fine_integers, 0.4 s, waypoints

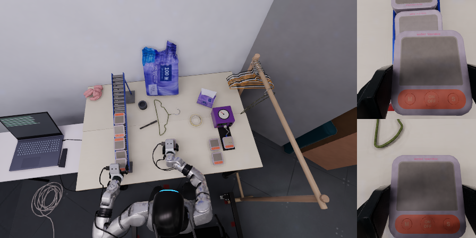R 381 35 43, 76 4 -65, 7 -100 2, 70. L 224 322 108, 80 11 -59, 12 -99 -2, 70. Camera 57 -45 1145, 42 3 -91, 4 -100 -2
38077,3505,4324,-28427,-1110,-13105,6981,22421,32248,10751,-27341,-1553,-13857,7001

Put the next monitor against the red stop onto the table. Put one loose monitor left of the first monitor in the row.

38512,-11050,5701,-27941,-2090,-12950,5714,29638,18123,10106,-27389,-1236,-14168,5714
